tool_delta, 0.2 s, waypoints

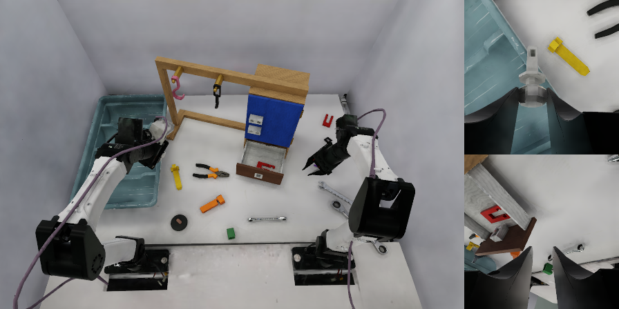R 281 817 448, -25 95 20, 58 31 -75, 24. L -258 777 476, 20 77 60, 83 19 -52, 34. Camera 942, 1 85 53, 100 -1 0

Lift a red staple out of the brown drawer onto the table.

R482500498501503472501 L488437497480496504467
